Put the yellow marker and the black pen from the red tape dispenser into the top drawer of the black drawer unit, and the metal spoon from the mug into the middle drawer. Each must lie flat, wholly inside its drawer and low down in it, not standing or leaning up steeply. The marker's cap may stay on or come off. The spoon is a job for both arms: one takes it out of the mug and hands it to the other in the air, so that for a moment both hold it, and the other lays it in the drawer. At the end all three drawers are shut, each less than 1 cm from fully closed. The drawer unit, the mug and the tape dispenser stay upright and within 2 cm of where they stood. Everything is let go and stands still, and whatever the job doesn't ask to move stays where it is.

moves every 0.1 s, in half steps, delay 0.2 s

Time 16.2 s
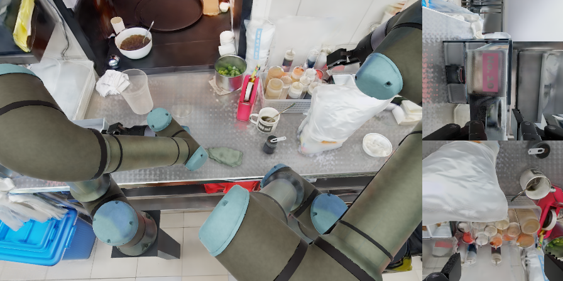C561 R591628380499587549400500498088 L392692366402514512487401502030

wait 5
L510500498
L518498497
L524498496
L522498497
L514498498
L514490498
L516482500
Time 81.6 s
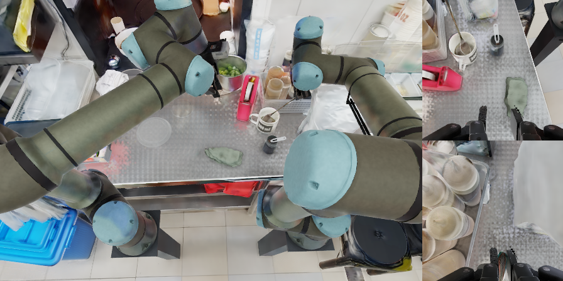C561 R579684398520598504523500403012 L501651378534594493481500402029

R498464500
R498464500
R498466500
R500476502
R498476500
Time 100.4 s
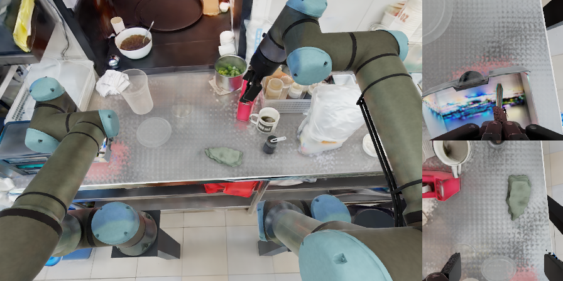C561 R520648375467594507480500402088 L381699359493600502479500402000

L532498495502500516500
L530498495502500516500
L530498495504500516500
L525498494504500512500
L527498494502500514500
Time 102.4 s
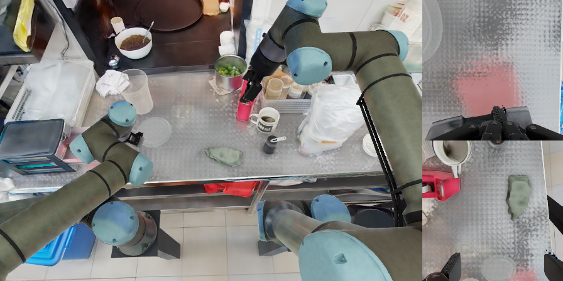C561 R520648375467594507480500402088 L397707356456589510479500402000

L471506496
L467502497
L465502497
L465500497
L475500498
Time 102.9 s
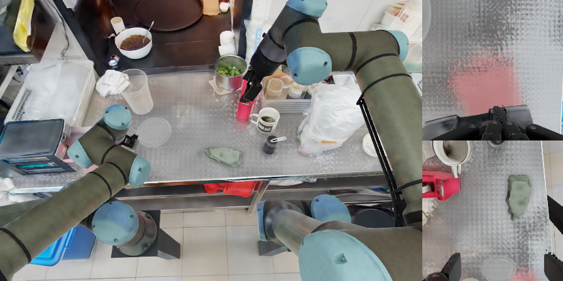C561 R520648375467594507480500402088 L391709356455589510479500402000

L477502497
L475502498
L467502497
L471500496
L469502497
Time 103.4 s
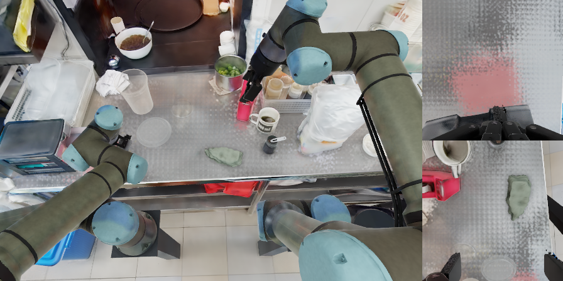C561 R520648375467594507480500402088 L386709356455589510479500402000

L469502497
L465502497
L471502496
L469502497
L469502497
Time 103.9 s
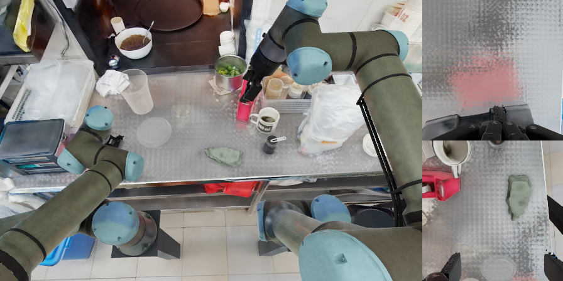C561 R520648375467594507480500402088 L378709355455589510479500402000

L465500497
L469500497
L469500497
L469500499
L465500499
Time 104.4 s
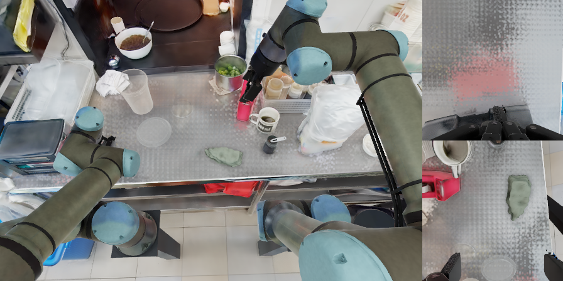C561 R520648375467594507480500402088 L372709355455589510479500402000

L474500500
L473500498
L473500498
L467500497
L469502499
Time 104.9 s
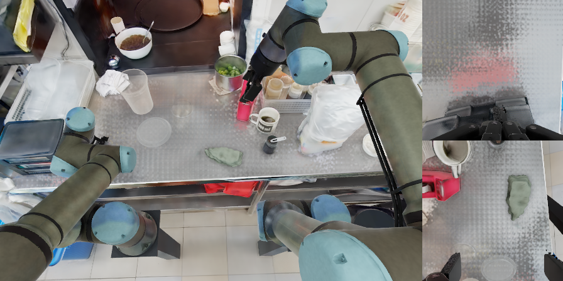C561 R520648375467594507480500402088 L365709354454588510479500402000

L478502499
L480500499
L480500499
L478500499
L480500499
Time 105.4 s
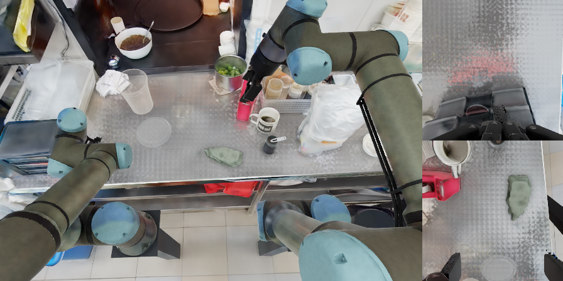C561 R520648375467594507480500402088 L359709354454588510479500402000

L488500500
L494500499
hold
hold
L512496500
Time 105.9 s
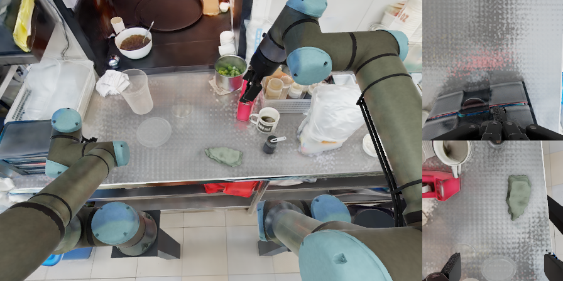C561 R520648375467594507480500402088 L355710354454588510479500402000

L522494501
L533490503
L522496501
L520492501500500502540
L520488499500500502540
L526482500500500500540
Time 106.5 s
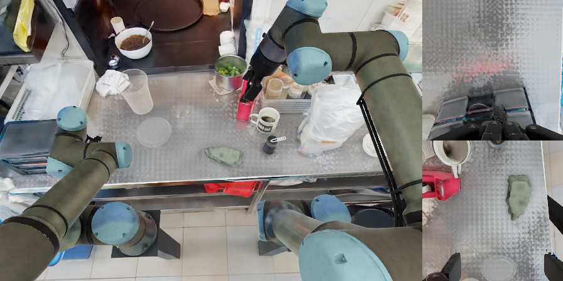C561 R520648375467594507480500402088 L360708354454588510479500402001

L518488499500500500540
L514484502500500500540
L514480502500500500540
L516472502500500500532
L516474502500500500519
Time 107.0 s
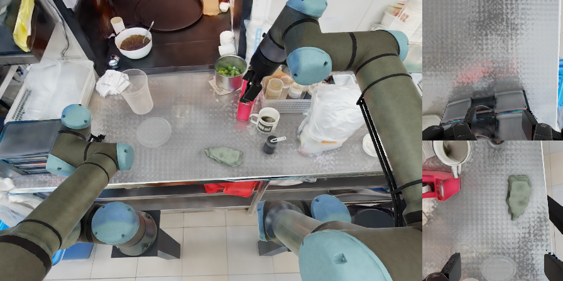C561 R520648375467594507480500402088 L364705354454588510479500402061

L516474502500500500506
L516472502
L516470502
L510478500
L504490501
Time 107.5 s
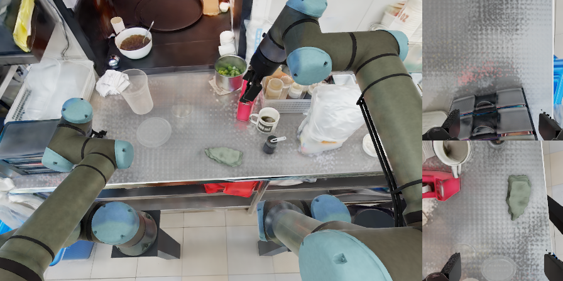C561 R520648375467594507480500402088 L368699355454588510479500402087

hold
hold
hold
hold
hold
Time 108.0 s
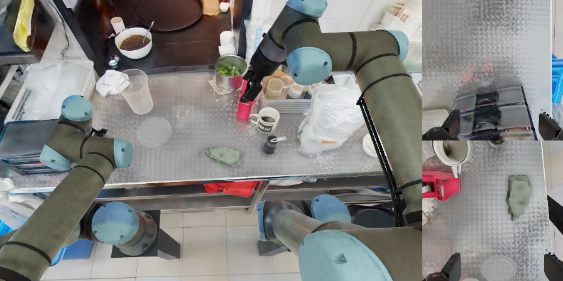C561 R520648375467594507480500402088 L369697355454588510479500402087

hold
hold
hold
hold
hold
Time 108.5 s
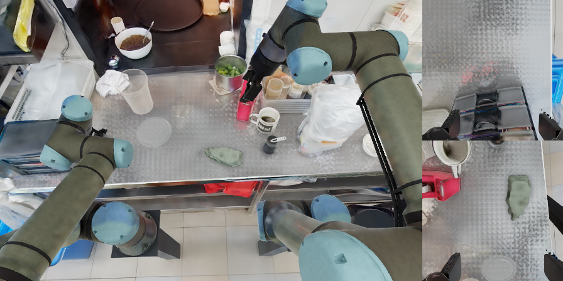C561 R520648375467594507480500402088 L369697355454588510479500402087

hold
hold
hold
hold
hold
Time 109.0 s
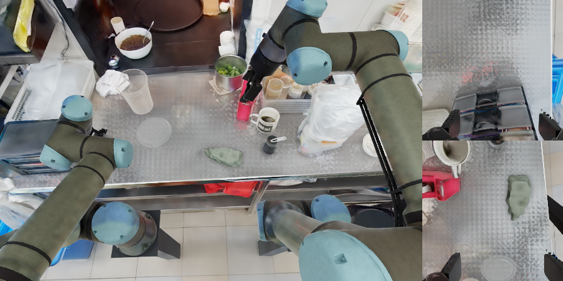C561 R520648375467594507480500402088 L369697355454588510479500402087

done
